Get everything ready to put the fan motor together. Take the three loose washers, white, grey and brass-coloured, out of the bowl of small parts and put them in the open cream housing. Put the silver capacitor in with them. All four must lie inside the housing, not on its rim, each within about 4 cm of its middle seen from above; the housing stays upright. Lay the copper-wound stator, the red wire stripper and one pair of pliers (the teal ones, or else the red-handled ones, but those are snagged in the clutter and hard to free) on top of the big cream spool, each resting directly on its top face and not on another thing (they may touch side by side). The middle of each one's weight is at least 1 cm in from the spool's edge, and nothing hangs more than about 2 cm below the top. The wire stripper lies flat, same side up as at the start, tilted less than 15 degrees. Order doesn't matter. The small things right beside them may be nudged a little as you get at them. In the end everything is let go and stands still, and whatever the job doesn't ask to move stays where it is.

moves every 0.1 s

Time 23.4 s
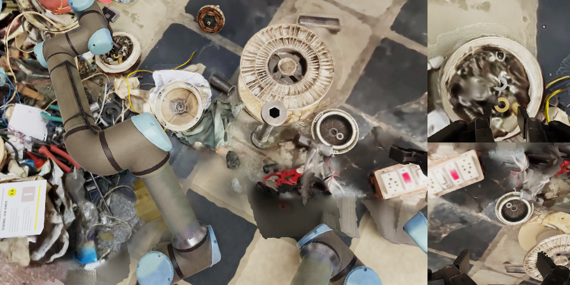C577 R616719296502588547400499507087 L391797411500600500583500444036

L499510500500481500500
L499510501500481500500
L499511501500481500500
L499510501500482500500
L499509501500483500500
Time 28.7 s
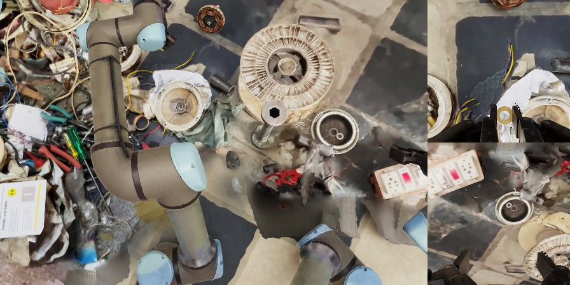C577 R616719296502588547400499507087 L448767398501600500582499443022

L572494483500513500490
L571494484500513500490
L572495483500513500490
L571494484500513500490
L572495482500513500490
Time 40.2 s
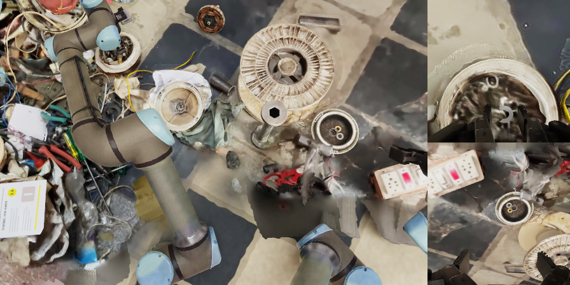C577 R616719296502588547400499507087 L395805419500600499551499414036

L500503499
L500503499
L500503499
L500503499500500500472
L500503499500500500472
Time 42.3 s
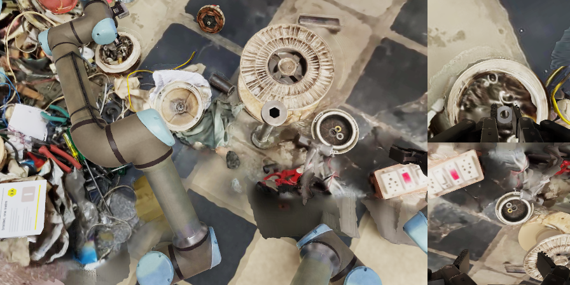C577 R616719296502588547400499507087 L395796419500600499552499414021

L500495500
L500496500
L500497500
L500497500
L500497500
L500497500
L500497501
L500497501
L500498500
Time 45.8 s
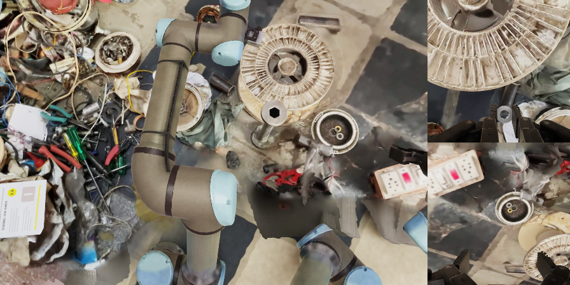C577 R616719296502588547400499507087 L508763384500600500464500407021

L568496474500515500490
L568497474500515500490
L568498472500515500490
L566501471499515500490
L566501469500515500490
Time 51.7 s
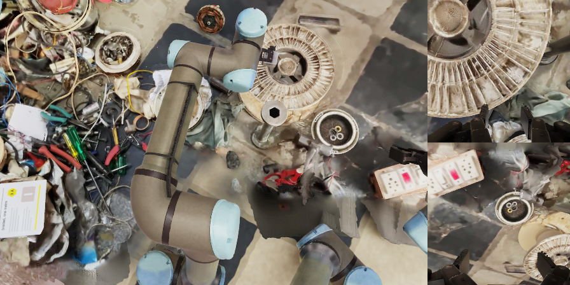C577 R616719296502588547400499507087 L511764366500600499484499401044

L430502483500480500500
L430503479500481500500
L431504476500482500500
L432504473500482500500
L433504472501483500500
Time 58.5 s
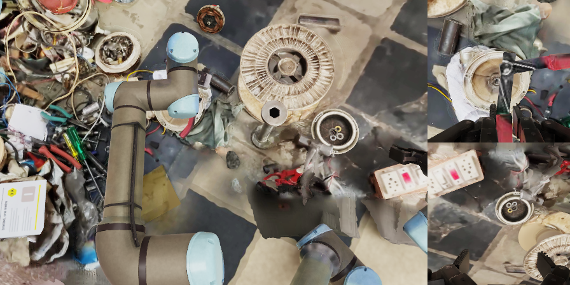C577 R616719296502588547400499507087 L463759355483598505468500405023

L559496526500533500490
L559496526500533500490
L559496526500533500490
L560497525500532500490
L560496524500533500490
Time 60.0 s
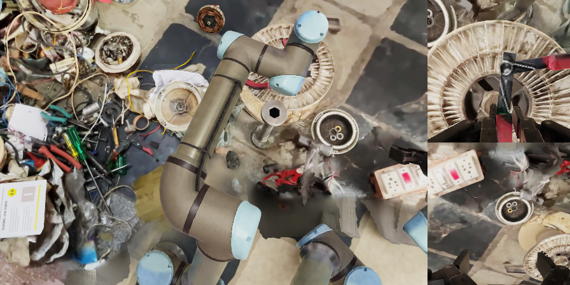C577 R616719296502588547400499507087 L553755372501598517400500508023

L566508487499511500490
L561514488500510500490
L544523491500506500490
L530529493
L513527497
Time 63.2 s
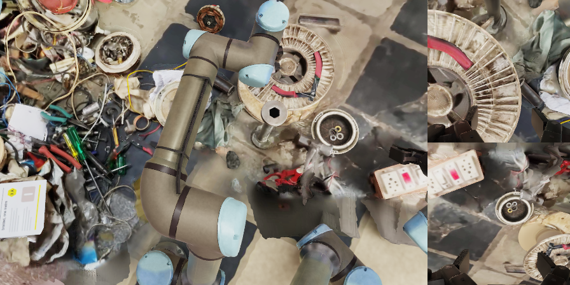C577 R616719296502588547400499507087 L519756374494599508402495482070

L428500502497487502500
L429502499497487501500
L429502498497487501500
L429503495498487501500
L429504495498487501500
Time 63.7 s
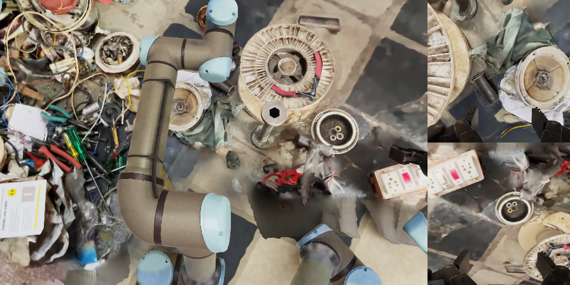C577 R616719296502588547400499507087 L487757373491600502407492463070

L429505492498487501500
L429505492498488501500
L429506490498488502500
L430506490498488502500
L430506489497488502500
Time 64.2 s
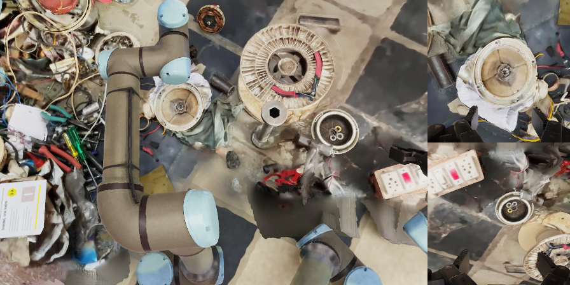C577 R616719296502588547400499507087 L455761370488599496417488446070

L430506489497488501500
L429507489498489501500
L430507489498488501500
L430506489498489501500
L430506489497488501500
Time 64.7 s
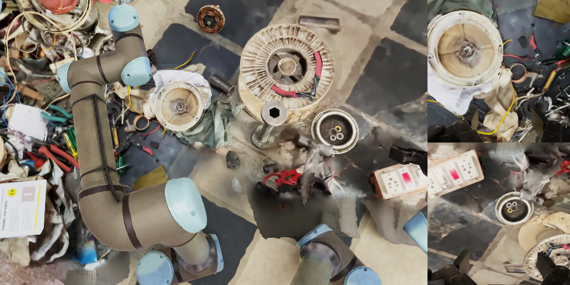C577 R616719296502588547400499507087 L423764365488599490428484432070

L429507489498488502500
L430508490498488502500
L430508490498488502500
L430508490497489501500
L430510489497488501500
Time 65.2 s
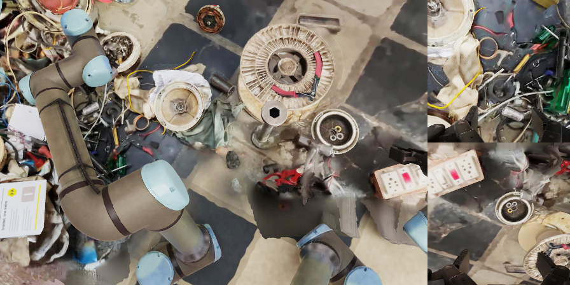C577 R616719296502588547400499507087 L391768361488598483442480421070

L431513489498489501500
L432519490498489501500
L433522491498490501500
L436528491498490501500
L440530491498490501500
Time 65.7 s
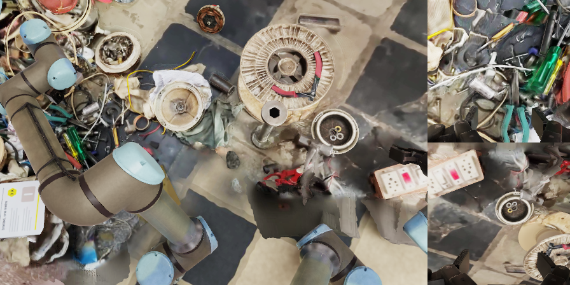C577 R616719296502588547400499507087 L364776357490597478455476414070

L451530492498492501500
L459526494499494501500
L472520496500496501500
L479514498
L490506499
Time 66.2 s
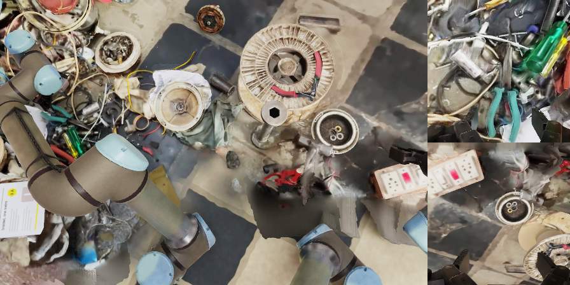C577 R616719296502588547400499507087 L346788354491597476464474410070

L495502499
hold
hold
L499508497
L498517494
L497533490
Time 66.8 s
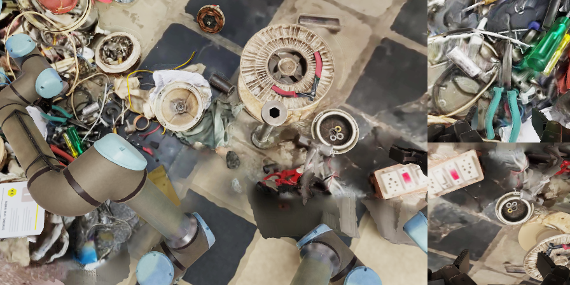C577 R616719296502588547400499507087 L345792353491597476464474410070

L495542488499501500500
L495542488
L496534490
L498525493
L498521494
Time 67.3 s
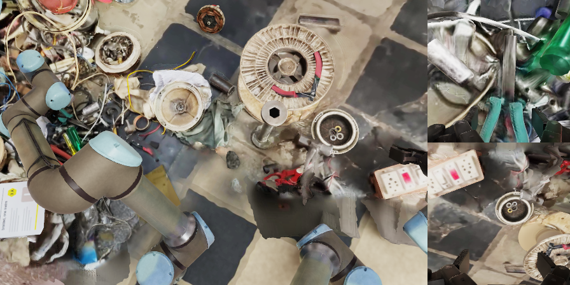C577 R616719296502588547400499507087 L344808349490596476463474411070

L498516495
L498514496
L500508498500500500460
L500504499500500500460
L500500499500500500460
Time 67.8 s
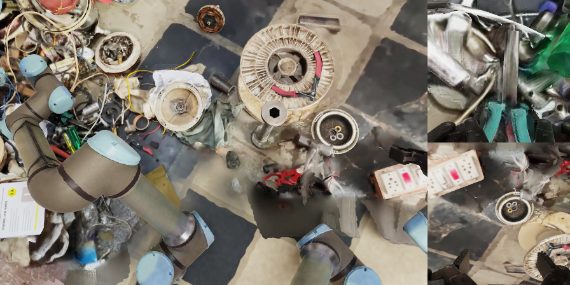C577 R616719296502588547400499507087 L343812348490596475463474411055

L500500500500500500465
L501492501500500500465
L501485502500500500465
L504474503
L506469504
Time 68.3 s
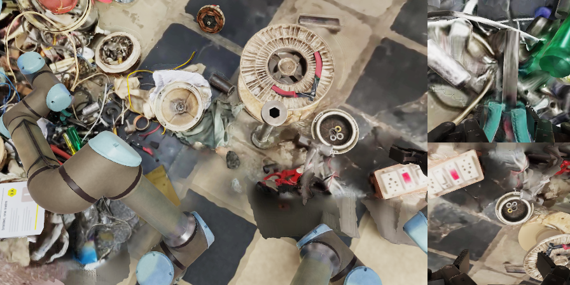C577 R616719296502588547400499507087 L344807348491596475463473411055

L513466502502500500490
L518467501
L524468499503500499490
L527470498503500499490
L522477498504500499490
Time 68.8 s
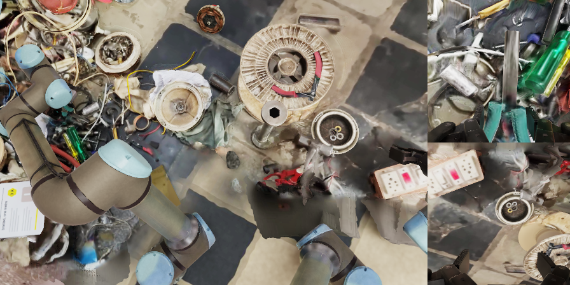C577 R616719296502588547400499507087 L352794348492597478463476410055

L517483498503500499490
L508491500
L504495500
L501498500
hold
hold
L500498501
L500498501
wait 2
L506492502501501500490
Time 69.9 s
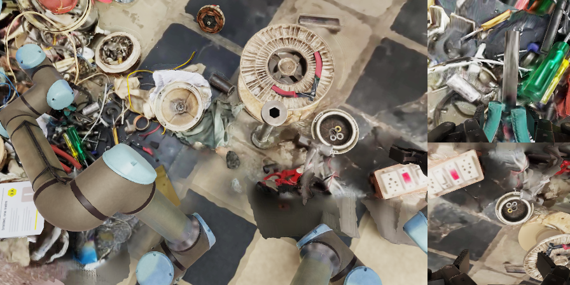C577 R616719296502588547400499507087 L357790348493598480463479410055

L512485503501502500490
L525472505502504499490
L535464506502506498490
L546454509503507498490
L552453510502508498490
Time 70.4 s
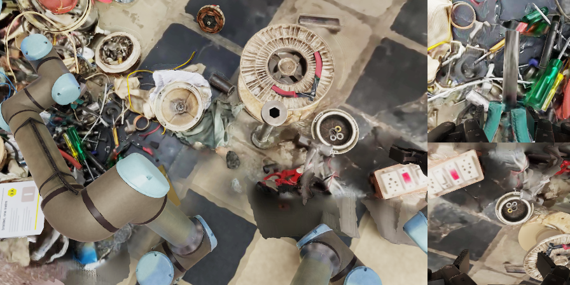C577 R616719296502588547400499507087 L371776350493598484455483412055

L559457511502509498490
L562462511503510497490
L566470511503511497490
L568475512503512498490
L571485512502512498490
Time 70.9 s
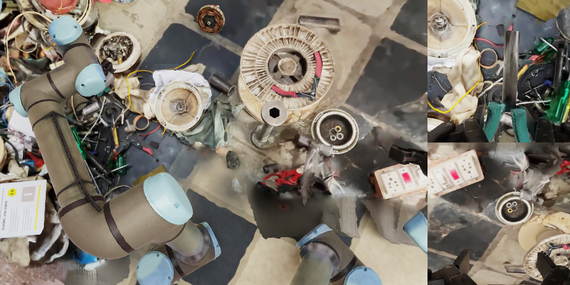C577 R616719296502588547400499507087 L400761355495599489441488420055

L572491512502512498490
L573496512501512498490
L573496512501513499490
L573497512501513499490
L573496512502513498490
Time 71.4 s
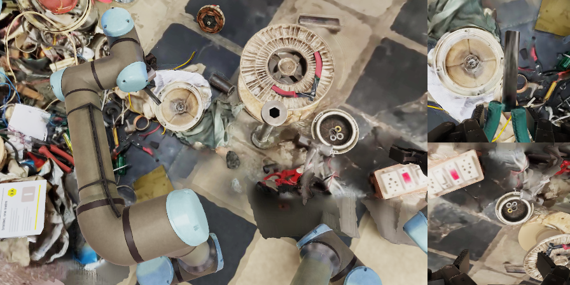C577 R616719296502588547400499507087 L433758361495600492426491434055

L573496513502512498490
L573497513502512498490
L573498513502512499490
L573498512502513498490
L572498513502513498490
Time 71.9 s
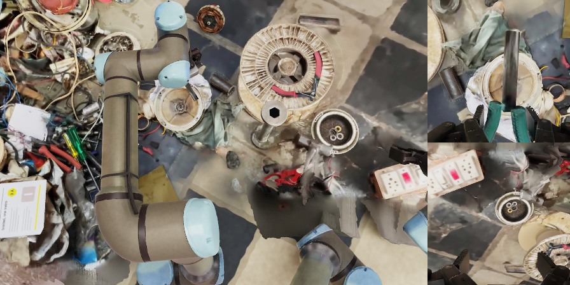C577 R616719296502588547400499507087 L467757366497600496414496449055

L572498513501513498490
L573499513501512499490
L573499513501512499490
L570501512501511498490
L566503511501511498490
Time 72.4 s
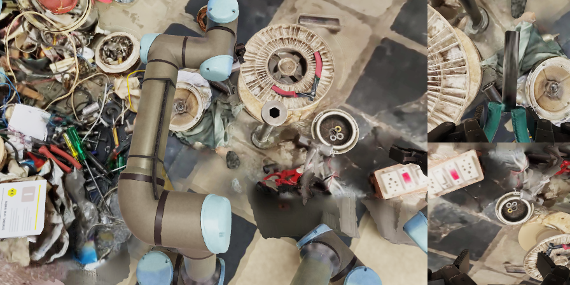C577 R616719296502588547400499507087 L500756371499600499406499467055

L560510510501509499490
L555514510501508500490
L548520509500506500490
L543522509500505500490
L533524507500504500490
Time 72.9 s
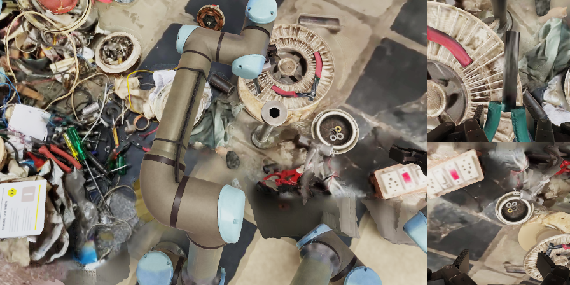C577 R616719296502588547400499507087 L521762375500600500403500477055

L526524505
L513521503
L506518501
L500512500
L499508500
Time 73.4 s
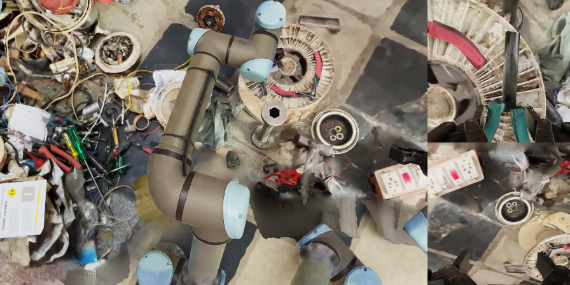C577 R616719296502588547400499507087 L528769376500600501402500479055

L499505499499501500518
L499504499499501500518
L499504499499500500518
L499503500499500500510
L499503500
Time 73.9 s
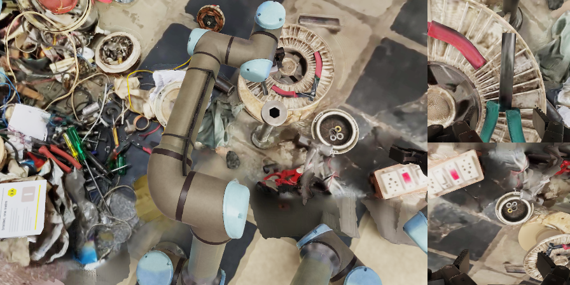C577 R616719296502588547400499507087 L528770376500600500402500479072

L499503500
L500502500
L500502500
L500502500
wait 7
L500492500
L500483500
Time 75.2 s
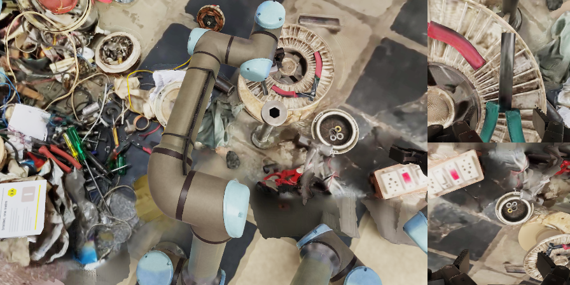C577 R616719296502588547400499507087 L528769376500600499402500480072

L493466500501495501468
L487455500501490501468
L472460500502480502470
L463473500502474502487
L451490498502469503500
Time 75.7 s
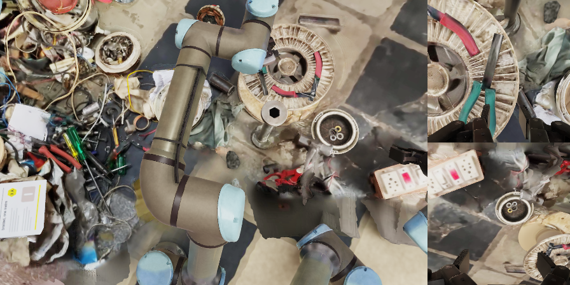C577 R616719296502588547400499507087 L520756376498600500409498460040

L446495498502468503500
L438502495501469503500
L433503494501471502500
L430505492501474502500
L429505492502477502500
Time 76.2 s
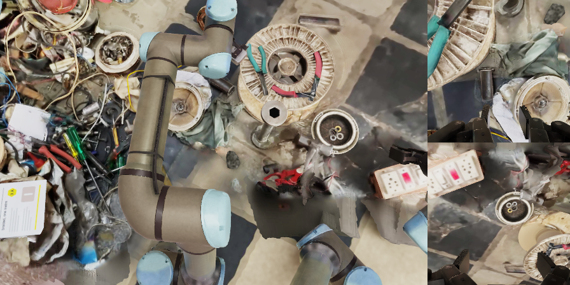C577 R616719296502588547400499507087 L492757374494600500437496422040

L430506491502479502500
L430506490501481502500
L430506490501481502500
L430507490501482502500
L430507490501482502500
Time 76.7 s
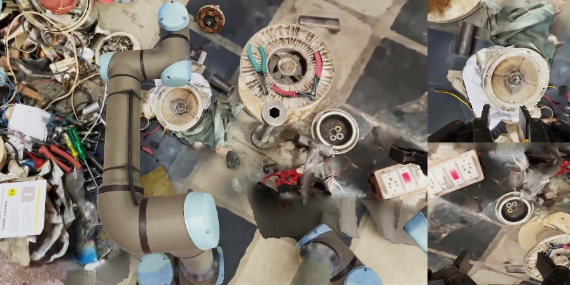C577 R616719296502588547400499507087 L456762370490600499467496406040

L430507490501483502500
L430507490501483502500
L430508490501483502500
L431507490501483502500
L430507490501483502500
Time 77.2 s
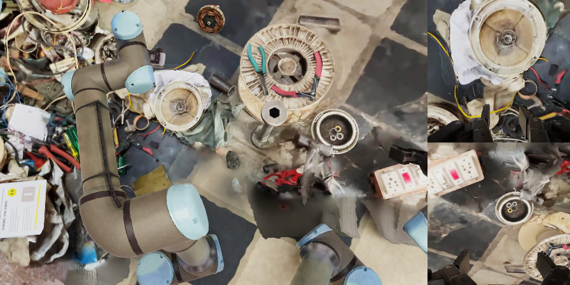C577 R616719296502588547400499507087 L424766366488599497494496400040

L431508489502483502500
L430509490501483501500
L432515490501483501500
L432519491501484501500
L435526490501485502500
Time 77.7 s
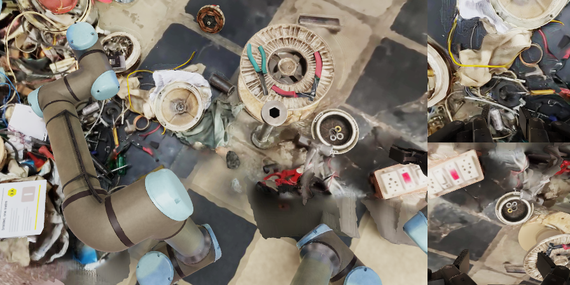C577 R616719296502588547400499507087 L396771363487599496518498402040

L437532490500486502500
L443537491500488501500
L447541492500489501500
L458538494500492501500
L465535495500493501500
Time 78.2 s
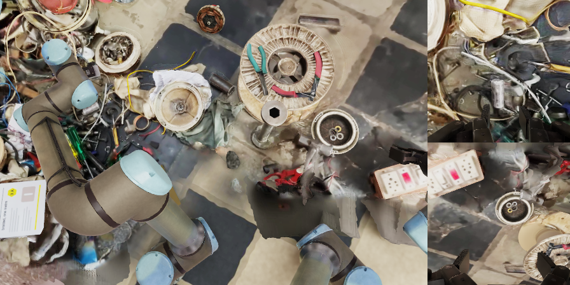C577 R616719296502588547400499507087 L369789359486599494537499407040

L477524496500496500500
L483518497500497500500
L493508499
L497504500
hold
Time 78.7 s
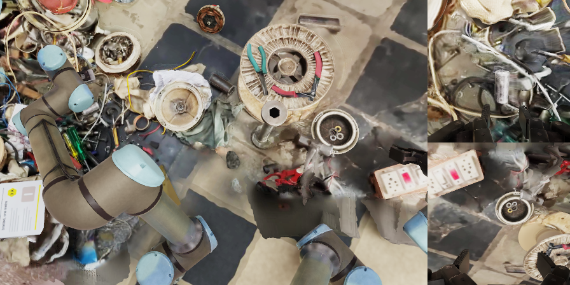C577 R616719296502588547400499507087 L364795358486599493540499408040

hold
L500508500500496500500
L500516501500492500500
L500530502500487500500
L499537502500486500500
L498537501500490500500
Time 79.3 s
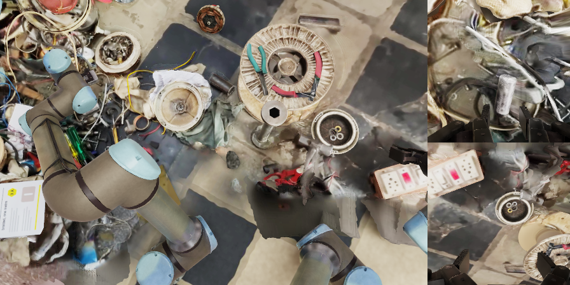C577 R616719296502588547400499507087 L363805359487599491553499415040

L497531499500496500500
L497523498
L498519497
L498514498
L498513498
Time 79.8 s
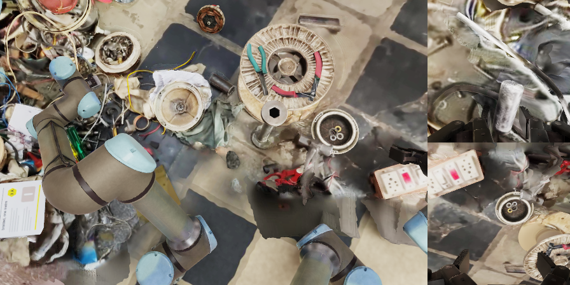C577 R616719296502588547400499507087 L363815358487599491555500416040

L498507499500500500465
L499503500500500500465
L500501499500500500467
L500501500500500500478
L500494500500500500478
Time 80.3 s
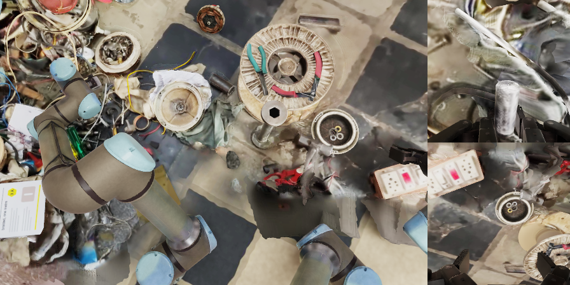C577 R616719296502588547400499507087 L362816358487599491555500416028

L500488500500500500478
L500475500
L499465501
L499462501
L499465501
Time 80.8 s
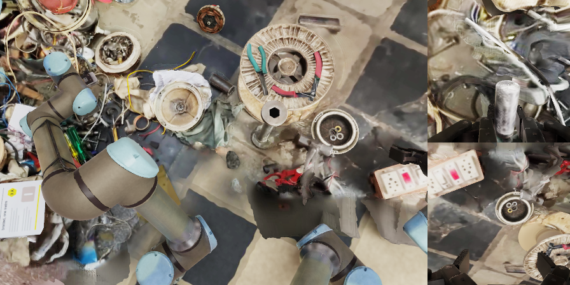C577 R616719296502588547400499507087 L362807358487599491555499416028

L499473501
L499479501
L499488501
L499493501
L500497501
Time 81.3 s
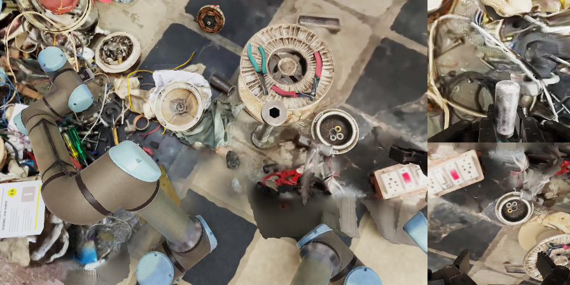C577 R616719296502588547400499507087 L362799358487599491555500416028

L500497501
L500497501
L499497501
L499497501
L500497501
L500498500
L500498500
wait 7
L505493501500501499490
L510486501501502498490
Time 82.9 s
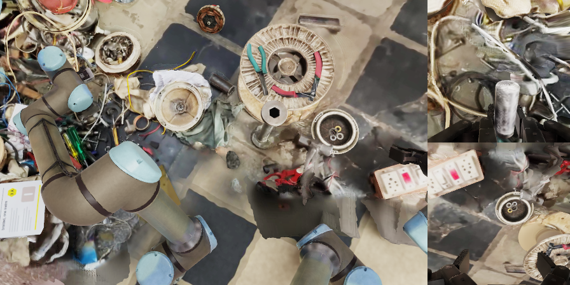C577 R616719296502588547400499507087 L362799358487599491555500416028

L520469503502504496490
L527459504503505496490
L537448506503507495490
L542445507503507495490
L548446508503508494490
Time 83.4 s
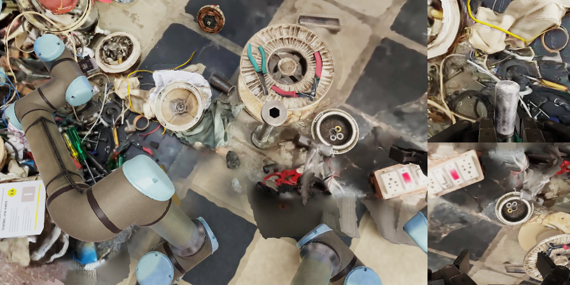C577 R616719296502588547400499507087 L378778360494600496547499411028

L553451508503508495490
L559460508502509496490
L563466508502509497490
L567476509501508498490
L569482509501508499490
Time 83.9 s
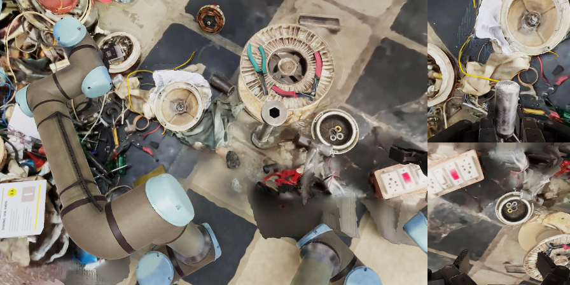C577 R616719296502588547400499507087 L406762363500600500534500406027

L571490510500508499490
L571493509500508500490
L572495509500507500490
L571494509500507500490
L571495509500508500490
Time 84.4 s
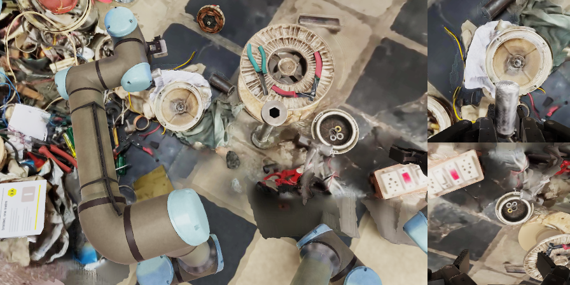C577 R616719296502588547400499507087 L438758367500600500522500403027

L571496510500508500490
L572497510500508500490
L571496510500507500490
L572497509500508500490
L571497509500508500490
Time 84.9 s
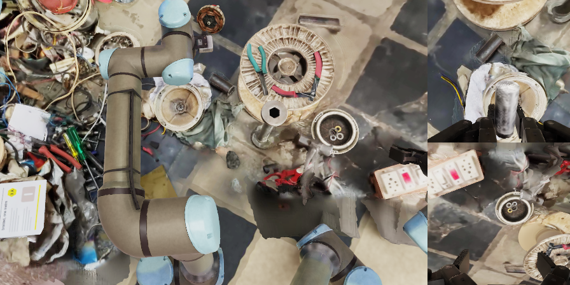C577 R616719296502588547400499507087 L471756371500600500510500400027

L572497509499508500490
L572497508499507500490
L572498506500508500490
L572498504500508500490
L572499500500509500490
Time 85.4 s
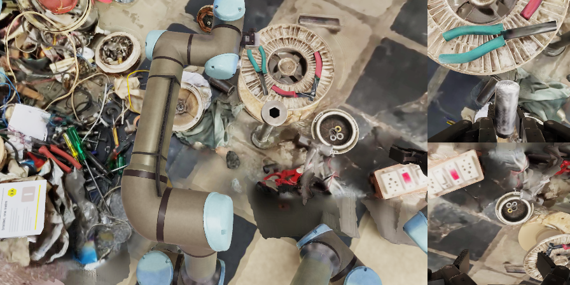C577 R616719296502588547400499507087 L501755373500600500498500400027

L572499498499508500490
L571500493500509500490
L572500492500509500490
L571501486500509500490
L570501483499509500490
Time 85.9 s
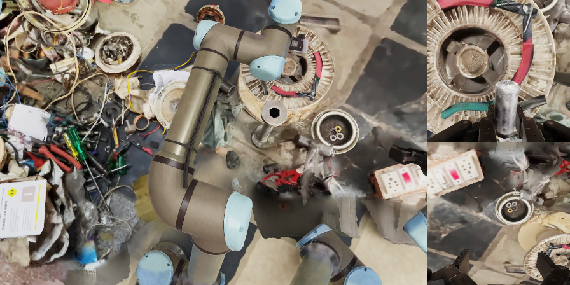C577 R616719296502588547400499507087 L534754370500600500484500401027

L568502477499509500490
L568503475500510500490
L566505470500510500490
L564505467500510501490
L562505463500510501490
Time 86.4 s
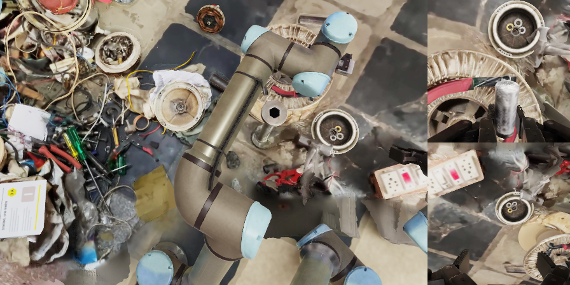C577 R616719296502588547400499507087 L567755355500600500468500405027

L561505463500510500490
L560510463500510500490
L559515464500509501490
L552530467500508502490
L544542472500507502490
